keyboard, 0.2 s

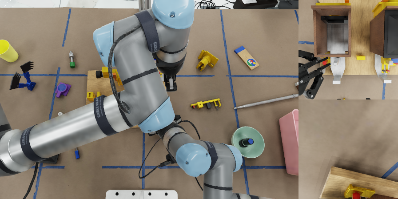R 41 738 194, -25 79 56, -91 0 -41, 17. L 68 572 275, 7 100 0, -7 0 100, 41. Camera 796, 1 94 35, 100 -1 0

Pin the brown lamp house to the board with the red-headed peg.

R> d1 r2 s1 z8 L> x1
